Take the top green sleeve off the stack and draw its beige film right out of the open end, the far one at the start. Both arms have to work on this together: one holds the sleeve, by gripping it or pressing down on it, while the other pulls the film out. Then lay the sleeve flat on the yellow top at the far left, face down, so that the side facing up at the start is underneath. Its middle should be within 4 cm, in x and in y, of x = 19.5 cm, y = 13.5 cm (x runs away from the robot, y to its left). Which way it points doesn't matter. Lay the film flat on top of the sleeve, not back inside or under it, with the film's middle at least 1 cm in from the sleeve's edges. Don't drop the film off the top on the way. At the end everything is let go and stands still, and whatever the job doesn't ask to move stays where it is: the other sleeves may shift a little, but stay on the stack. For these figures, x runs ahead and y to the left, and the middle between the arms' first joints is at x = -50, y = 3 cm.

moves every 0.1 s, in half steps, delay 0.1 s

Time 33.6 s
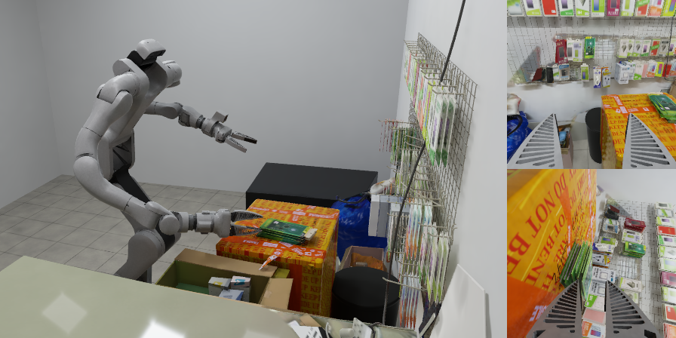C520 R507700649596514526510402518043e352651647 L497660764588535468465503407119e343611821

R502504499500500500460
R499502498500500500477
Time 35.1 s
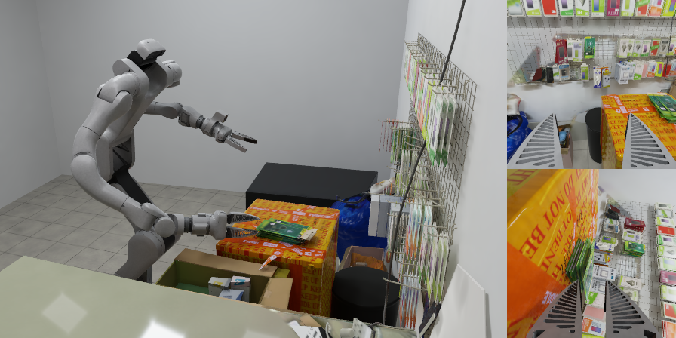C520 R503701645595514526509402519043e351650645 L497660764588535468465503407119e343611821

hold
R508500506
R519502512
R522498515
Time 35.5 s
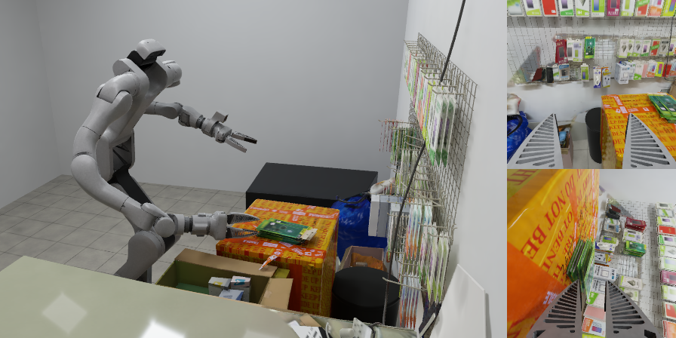C520 R504701646595515526510402519043e351650646 L497660764588535468465503407119e343611821

R520496510
R513498506
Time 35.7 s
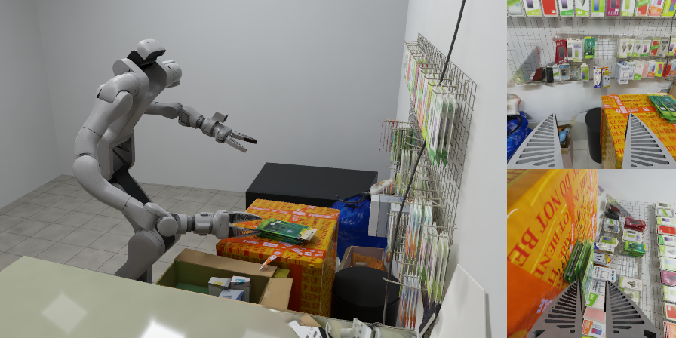C520 R506701647595514526510402518043e352651646 L497660764588535468465503407119e343611821

R508500504
R504500501500500500460
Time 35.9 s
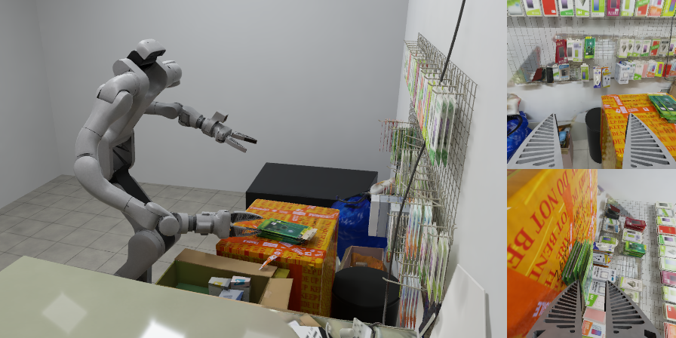C520 R507701648596514526510402518043e353651647 L497660764588535468465503407119e343611821

R504500501500500500460
R503500501500500500477
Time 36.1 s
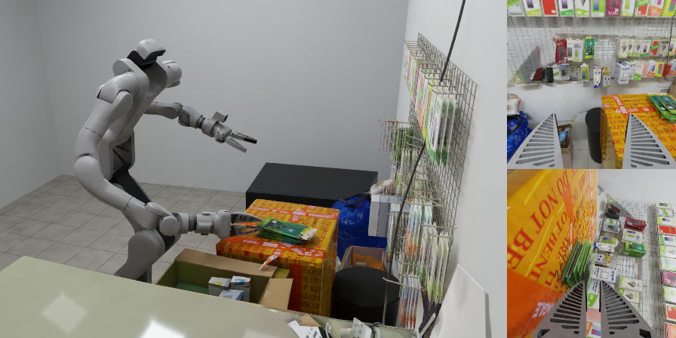C520 R507701648596514526510402518014e353651647 L497660764588535468465503407119e343611821

hold
hold
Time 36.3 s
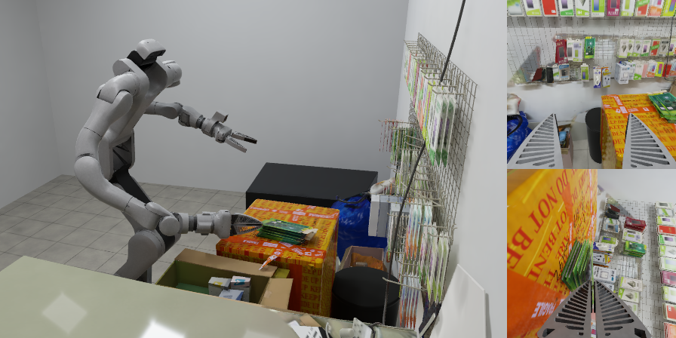C520 R507701648596514526510402518004e353651647 L497660764588535468465503407119e343611821

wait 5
R501472502517504500497 L509500490492498503493
R501444504536506500497 L520500480483498506493
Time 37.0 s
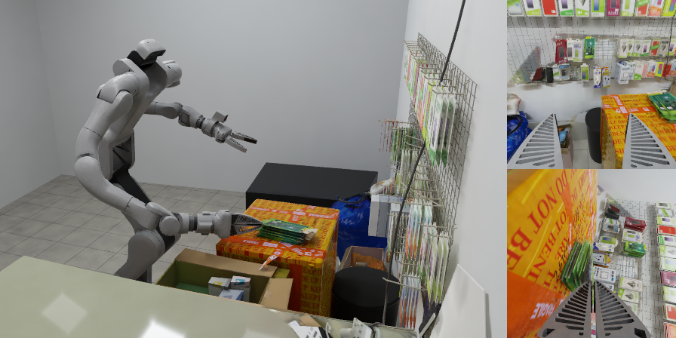C520 R507700648596514525510402516004e353651647 L497661764588535467465502406117e344612821

R500406513559508500497 L534498464474496509489
R500388517575510503496 L544494457467496510493
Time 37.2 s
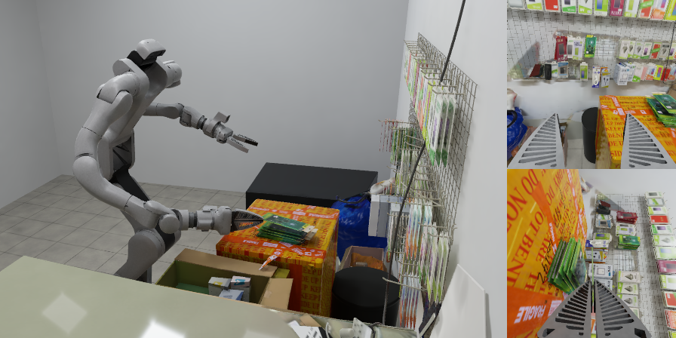C520 R508693647597510524511401500004e352651647 L500662761587535466466494406110e345616819

R498402524582510503497 L551492452464496511489
R497424527580508505496 L551494454464494511493e553584470
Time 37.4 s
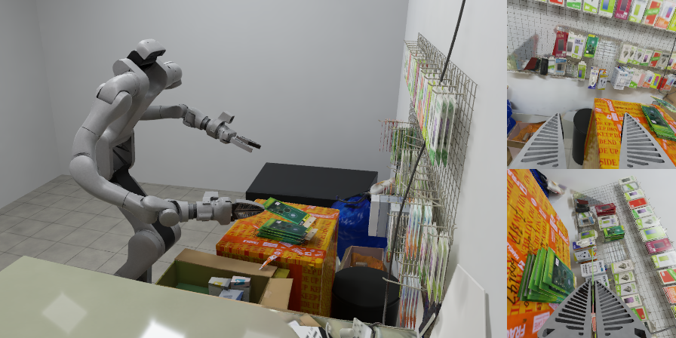C520 R509682648597505522511405471004e349651650 L504661757586535463468481407103e349624815

R499444526581508507496 L549496453464494511489e556576473
R502454523579508508497 L548498455466496512493
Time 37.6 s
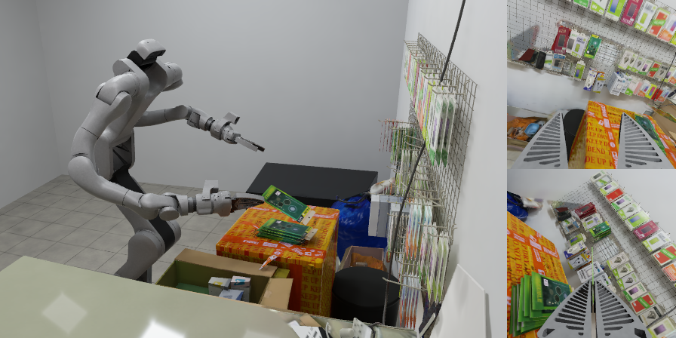C520 R509677650598502521512414450004e348652653 L507661753586534461470470409097e352631812

R503470520580508510497 L547498453464496513489
R502474518580506510497 L549496453464496513493e562562459
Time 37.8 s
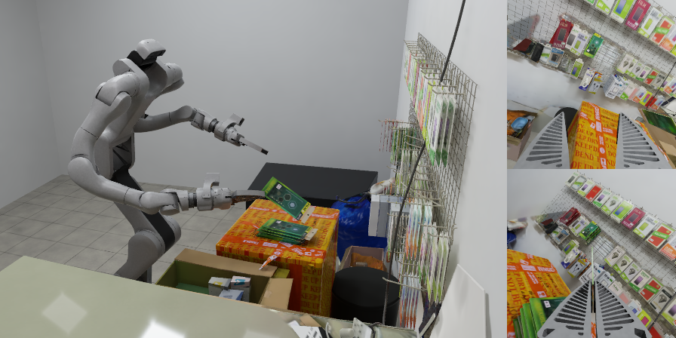C520 R509672653598499517513438423004e346654658 L512661747584532457473455415088e359639807

R503482520582506511497 L547498453466498517489e568558469
R503486520581506512497 L544500450467500516493
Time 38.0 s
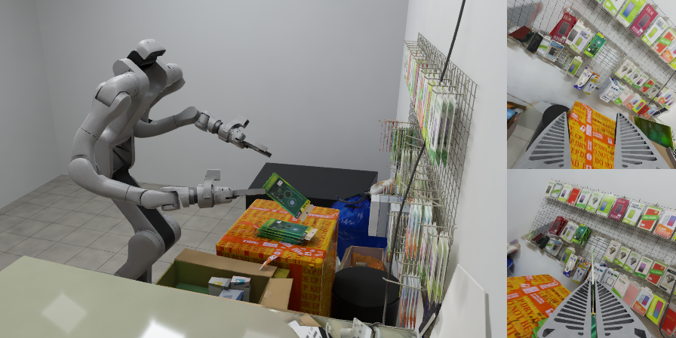C520 R510670654599498515513464408004e345655663 L517662742583531454478443421081e364645803

R504490522580506510497 L544496446467502516489
R505492520582506509497 L542496447466502518492e571542460
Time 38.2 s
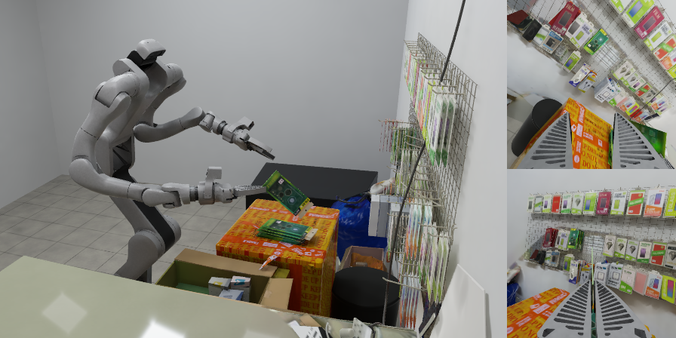C520 R510669656599498513513486402004e344655667 L520662738582531451480435426075e369649800

R504494518582506509497 L541494443466504518489e573536472
R504496518581506507497 L539500448469506520493
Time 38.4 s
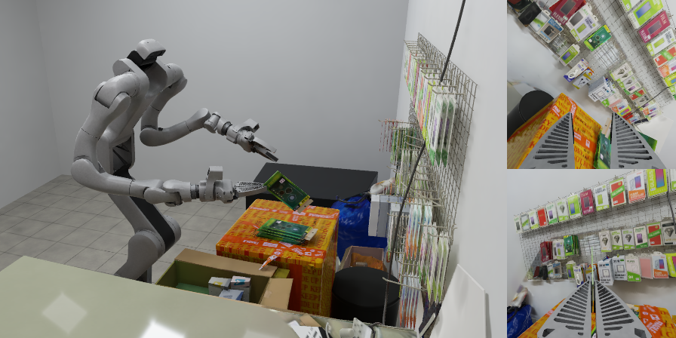C520 R511669659599498510510523403004e345656674 L525662732578530445486423438065e378654794

R502498516580504505497 L537498442469506520489
R504500516582504505497 L535494438469508520493e572522483
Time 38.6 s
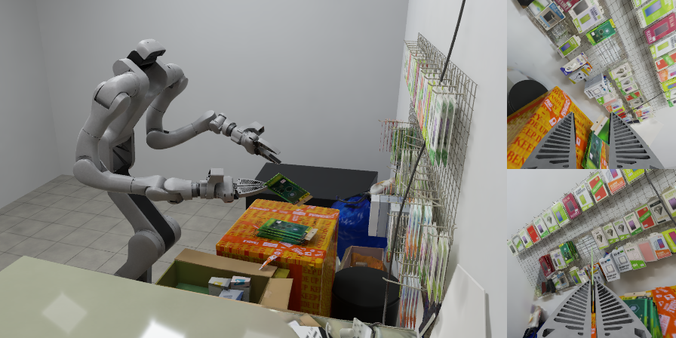C520 R512669661600498508508550414004e345657680 L528663727575529441491416447058e385657791

R503502514582506505497 L533494439467508520489e574518505
R503504514580506505497 L537502449471508521493
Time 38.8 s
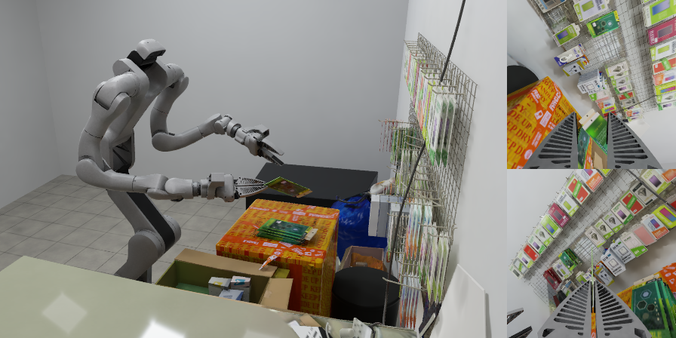C520 R512669663600497506506574433004e347657685 L531662720571527435496409458051e392659788

R503506514580506505497 L535500445469508522489
R503506514582506505497 L537498442469510522493e570508511
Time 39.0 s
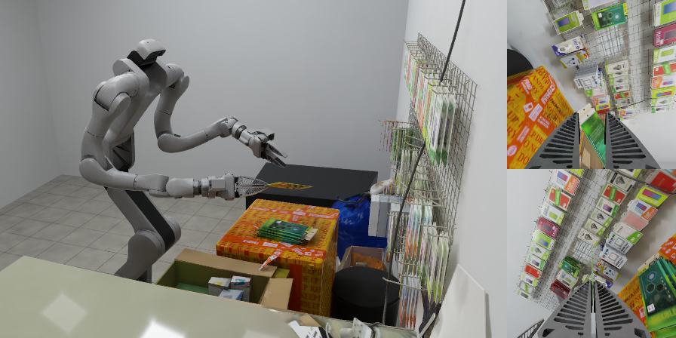C520 R513669665600498504504590457004e349657692 L534662714567525430502405468043e398661788

R501506510567506504497 L529498451474508518489e559504530
R500508506550504503497 L527506473484504514492
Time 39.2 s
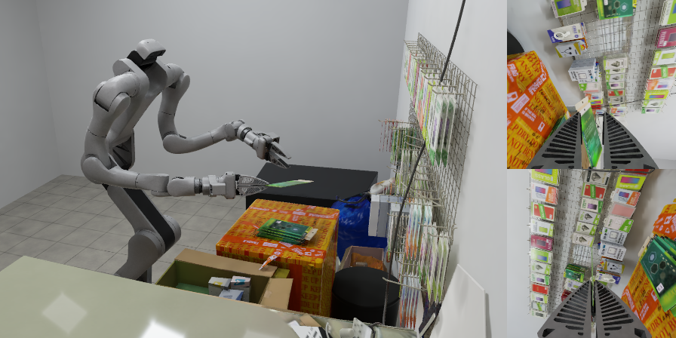C520 R514669666600498501502599483004e351656697 L537662708562522425508403479036e405661788

R498510501527502503497 L514504486492502507500
R495508498507502502497 L506500494e510500509
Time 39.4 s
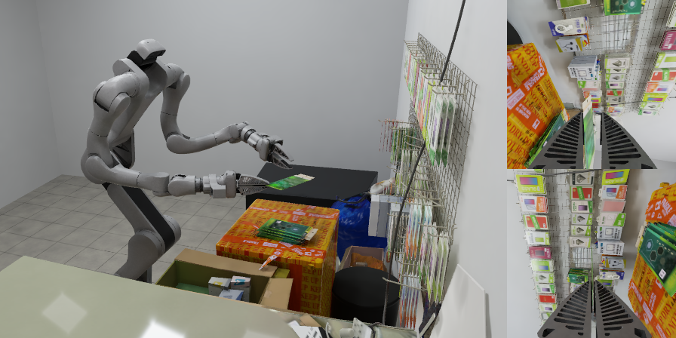C520 R514669667600498500502600498004e352656701 L539662706561521423512402483030e408662790

R494508496 Le504500511
R496506495
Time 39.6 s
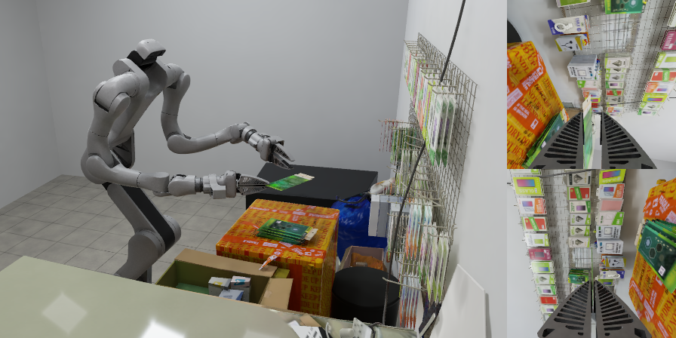C520 R514669668600498500502600500004e352656702 L539662705560520423512402483030e409662791

R496508495
R496508495
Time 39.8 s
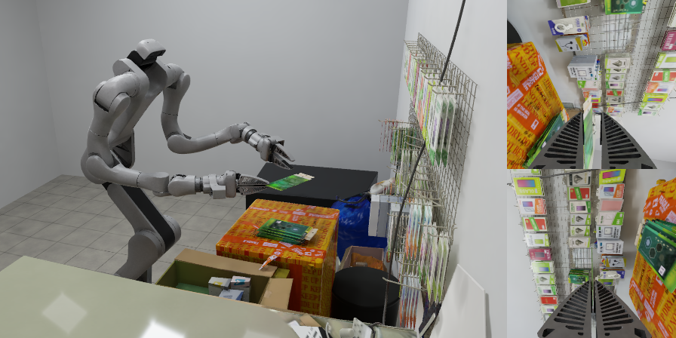C520 R514669668600498500502600500004e352656702 L539662705561521423512402483030e409662791

R498506494
R499504496
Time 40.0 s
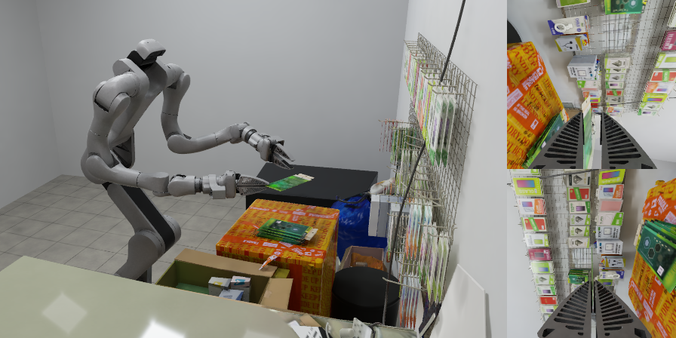C520 R514670668600498500502600500004e352656702 L539662705561520423512402484030e409662791

R499502496
hold
hold
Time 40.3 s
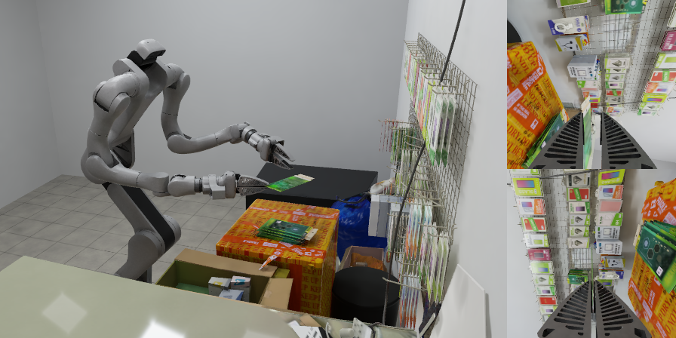C520 R514670667600499500501600500004e352656702 L539662705561520423512402484030e409662791

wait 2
L505516496491500493500
L508532493482500485500
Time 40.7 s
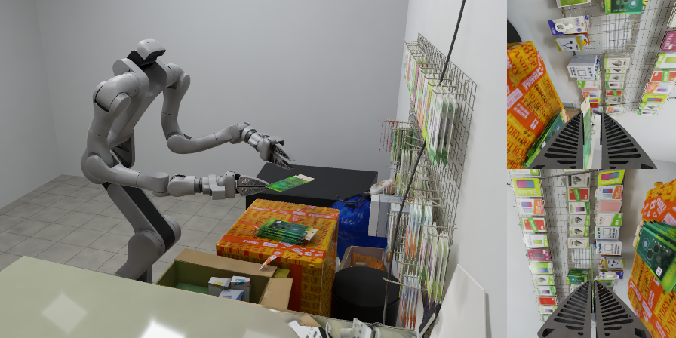C520 R513670667600499499501600500004e352656702 L540662705561518423511402485030e409662792

L509550488480502486500
L513548483480502486500e522496532
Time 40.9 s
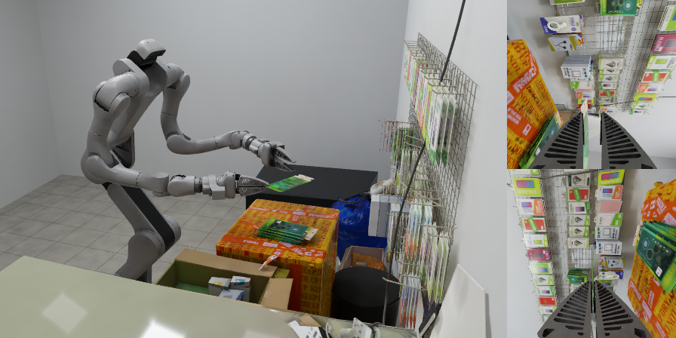C520 R513670667600499499501600500004e352656702 L541665704562508422505400493030e408661793

L520530474488502491500e533498520
L529518479
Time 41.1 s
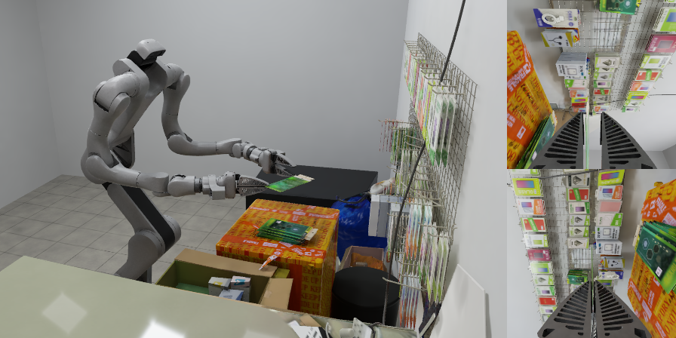C520 R513670667600499499501600500004e352656702 L542669702561500421500400500030e410661795

L525498476
L520496480
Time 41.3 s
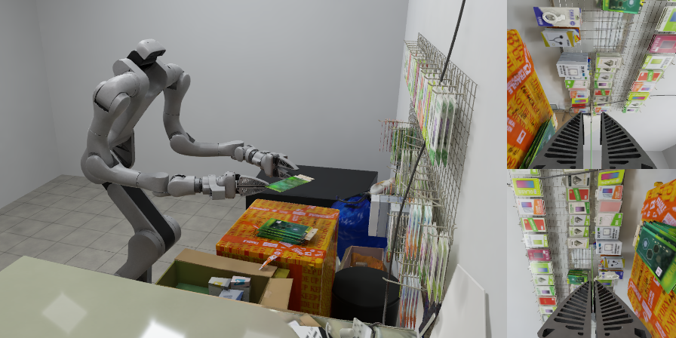C520 R513670667600499499501600500004e352656702 L544671699561500421500400500030e413661795

L517498483
L514498485
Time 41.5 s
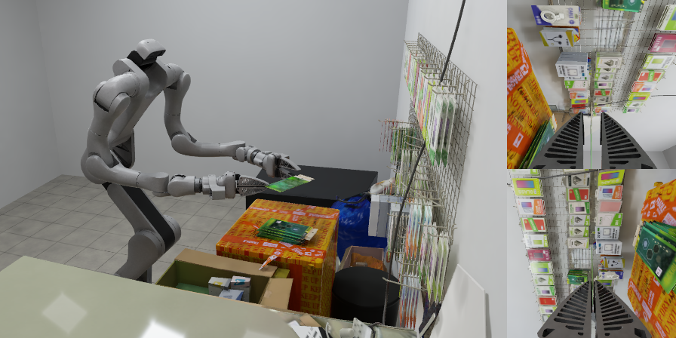C520 R513670667600499499501600500004e352656702 L546671698561500421500400500030e415661794

L512496487
L510496488e512498504
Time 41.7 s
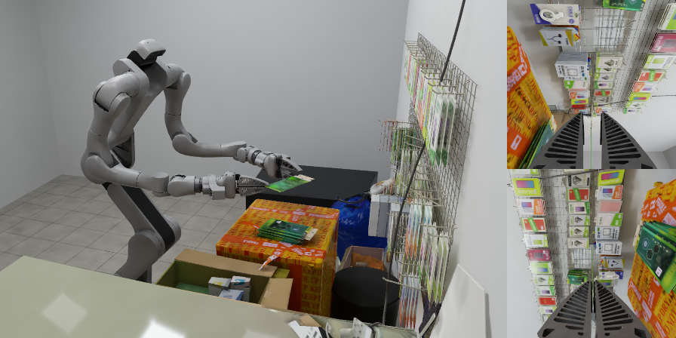C520 R513670667600499499501600500004e352656702 L547671697561500421500400500030e416661794

L509498490e513498506
L511498496
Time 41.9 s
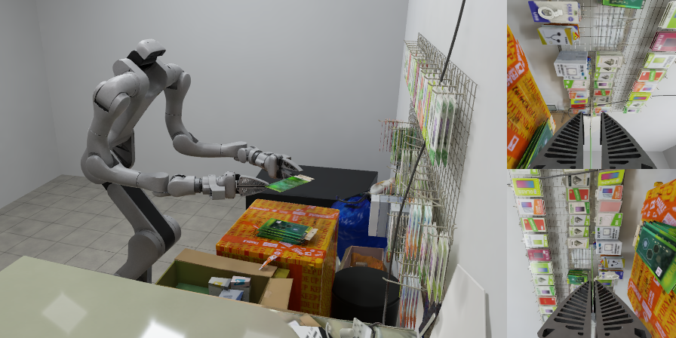C520 R513670667600499499501600500004e352656702 L547671695561500421500400500030e418661794

L509496495
L508496493
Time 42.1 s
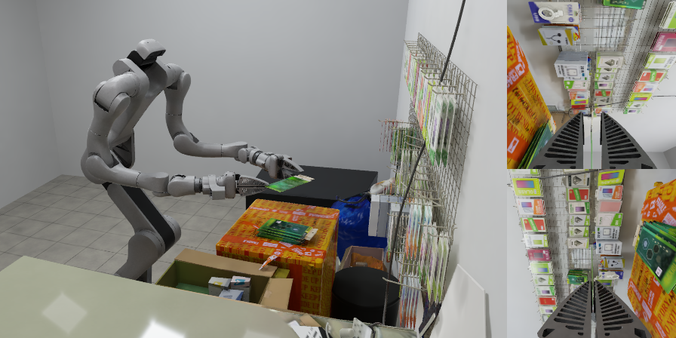C520 R513670667600499499501600500004e352656702 L548671695561500421500400500030e418661794

L506496494499500498470
L503498497501500497470
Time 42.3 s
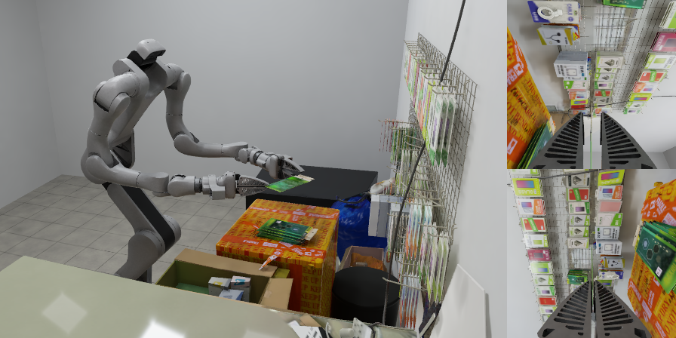C520 R513670667600499499501600500004e352656702 L549670694561500421500400500030e419661794

L502500499502500499490
hold
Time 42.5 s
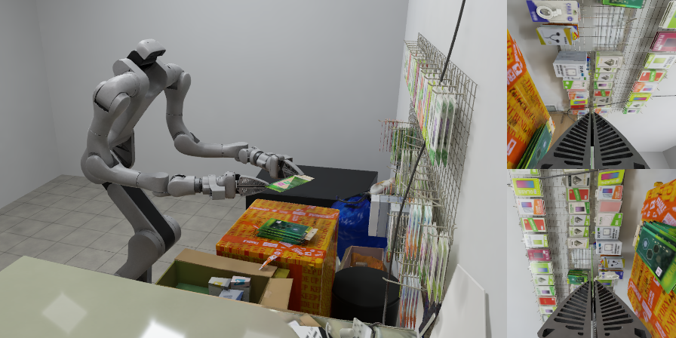C520 R513670667600499499501600500004e352656702 L549670694561499421499400501000e419661794

hold
hold
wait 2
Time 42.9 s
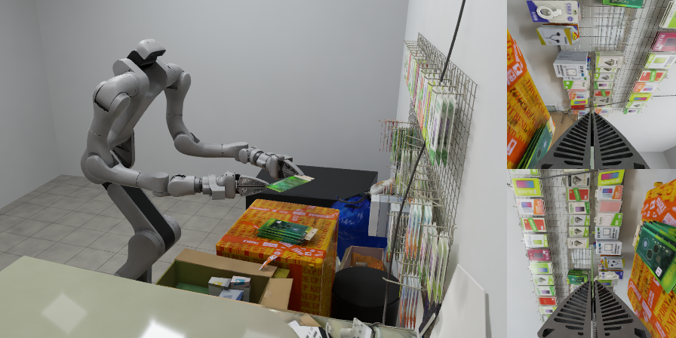C520 R513670667600499499501600500004e352656702 L549670694561500421500400500000e419661794

hold
hold
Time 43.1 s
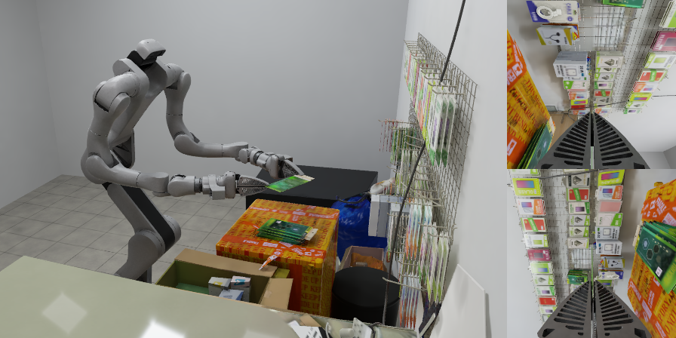C520 R513670667600499499501600500004e352656702 L549670694561500421499400500000e419661794

hold
L512500510
L523502522
L541502536
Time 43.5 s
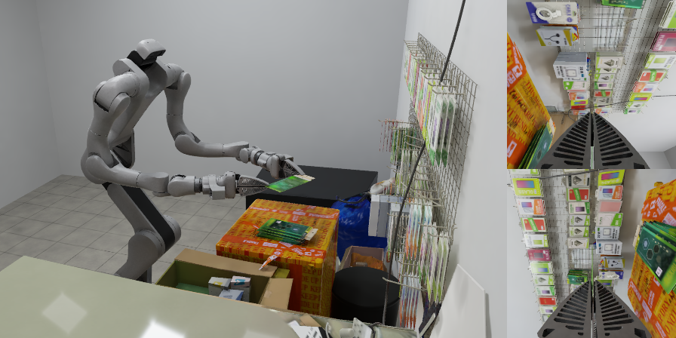C520 R513670667600499499501600500004e352656702 L550670694561500421499400500000e420661794

L550500544
L562498554
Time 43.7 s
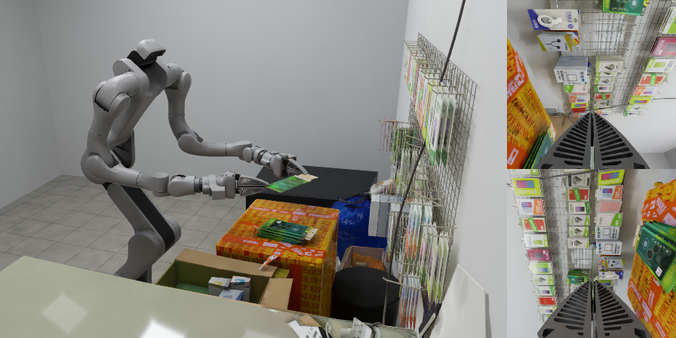C520 R513670667600499499501600500004e352656702 L555671699561500421499400500000e424660796

L568498559
L572498564
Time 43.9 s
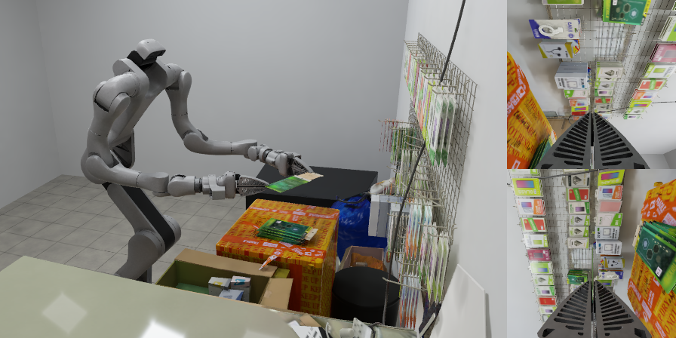C520 R513670667600499499501600500004e352656702 L561671704561500421500400500000e430658799

L572496564
L566496561
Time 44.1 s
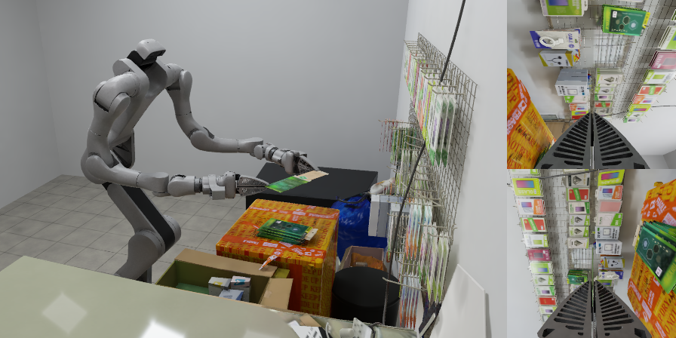C520 R513670667600499500501600500004e352656702 L568671711561500421500400500000e437655802

L561496557
L547498543
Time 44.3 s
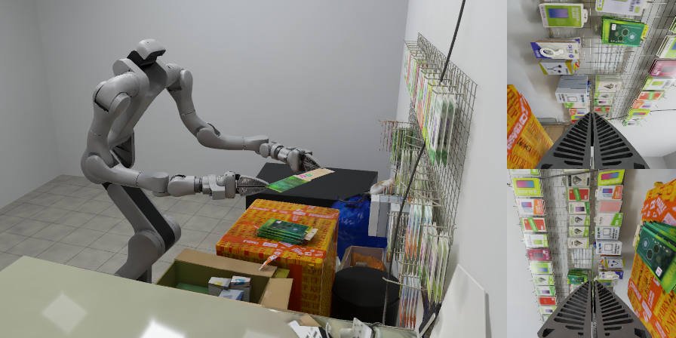C520 R513670667600499500501600500004e352656702 L573671715561500421500400500000e442653804

L537498531
L518498515
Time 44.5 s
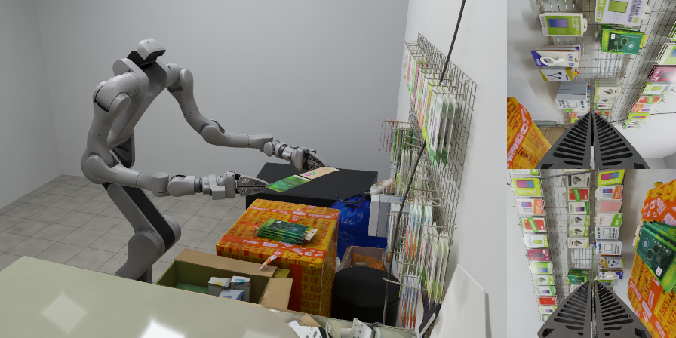C520 R513670667600499500501600500004e352656702 L579670720561499421499400500000e448649806

L504500505
hold
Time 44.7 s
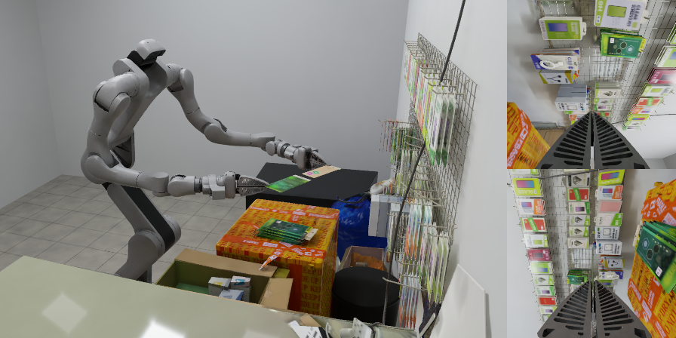C520 R513670667600499500501600500004e352656702 L580670722561499421499400500000e450648807

L498504501
L498504501
L497504499
